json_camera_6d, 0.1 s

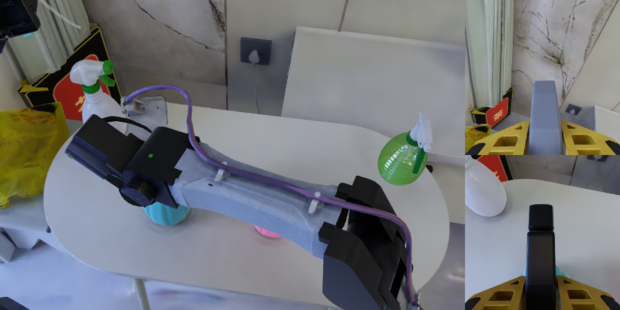R -126 -3 759, -7 -22 97, 100 -8 5, 16. L -251 -196 512, -1 -68 74, 97 -18 -15, 16. Camera 819, 0 -53 -85
{"right": {"position": [-0.126, -0.003, 0.759], "rotation": [-0.063, -0.973, -0.224, 0.996, -0.077, 0.052], "gripper": 0.016}, "left": {"position": [-0.251, -0.196, 0.512], "rotation": [-0.239, -0.714, -0.658, 0.971, -0.183, -0.154], "gripper": 0.016}}

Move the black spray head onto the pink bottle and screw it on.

{"right": {"position": [-0.145, -0.013, 0.759], "rotation": [-0.094, -0.959, -0.268, 0.975, -0.143, 0.170], "gripper": 0.000}, "left": {"position": [-0.246, -0.185, 0.519], "rotation": [-0.199, -0.743, -0.638, 0.980, -0.149, -0.132], "gripper": 0.000}}
